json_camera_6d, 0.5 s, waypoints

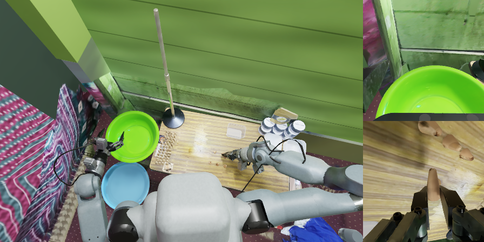R 242 189 1168, -47 13 87, -83 25 -49, 15. L -341 45 1043, 18 -77 61, 98 15 -10, 101. Camera 1210, -2 -38 -93
{"right": {"position": [0.242, 0.189, 1.168], "rotation": [0.286, 0.958, 0.010, -0.832, 0.254, -0.493], "gripper": 0.015}, "left": {"position": [-0.341, 0.045, 1.043], "rotation": [0.012, -0.622, -0.783, 0.984, 0.147, -0.102], "gripper": 0.101}}

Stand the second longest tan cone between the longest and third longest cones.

{"right": {"position": [0.259, 0.211, 1.161], "rotation": [-0.538, 0.815, -0.215, -0.695, -0.573, -0.434], "gripper": 0.012}, "left": {"position": [-0.341, 0.045, 1.043], "rotation": [0.012, -0.622, -0.783, 0.984, 0.147, -0.102], "gripper": 0.101}}
